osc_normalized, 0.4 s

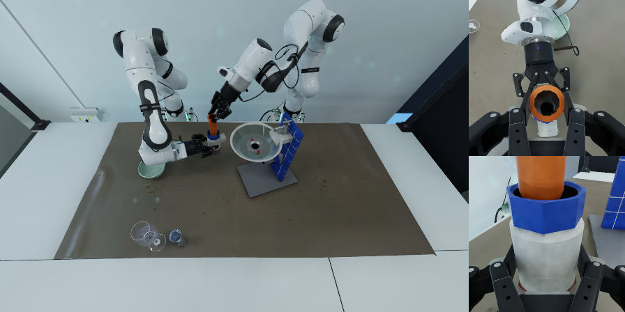R 422 -109 142, -45 87 -20, 89 46 0, 66. L 417 -107 308, 21 -57 -79, -94 -34 0, 44. Camera 1044 -33 878, -59 3 -81, 2 100 2

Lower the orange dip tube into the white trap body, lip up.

[0.000, 0.000, 0.000, 0.000, 0.000, 0.000, 0.40, -0.002, -0.003, -0.008, 0.000, 0.000, 0.000, 0.92]
